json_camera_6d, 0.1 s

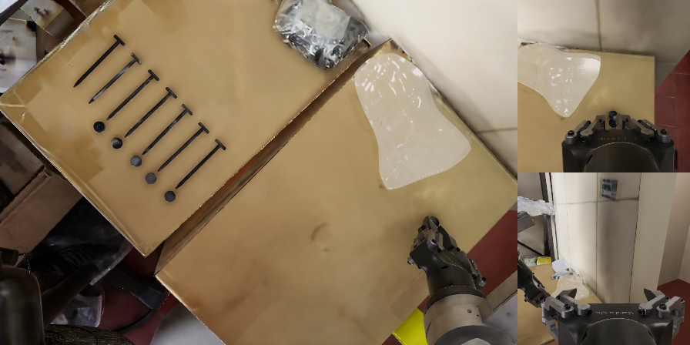R 413 151 589, -28 -94 17, 96 -27 11, 102. L 235 71 701, 16 -42 89, 79 59 13, 22. Camera 729, 12 5 -99
{"right": {"position": [0.413, 0.151, 0.589], "rotation": [0.059, -0.193, -0.980, 0.958, -0.266, 0.110], "gripper": 0.102}, "left": {"position": [0.235, 0.071, 0.701], "rotation": [0.586, -0.689, -0.427, 0.794, 0.593, 0.132], "gripper": 0.022}}

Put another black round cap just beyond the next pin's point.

{"right": {"position": [0.413, 0.151, 0.589], "rotation": [0.059, -0.193, -0.980, 0.958, -0.266, 0.110], "gripper": 0.102}, "left": {"position": [0.236, 0.071, 0.706], "rotation": [0.582, -0.695, -0.422, 0.796, 0.592, 0.124], "gripper": 0.022}}
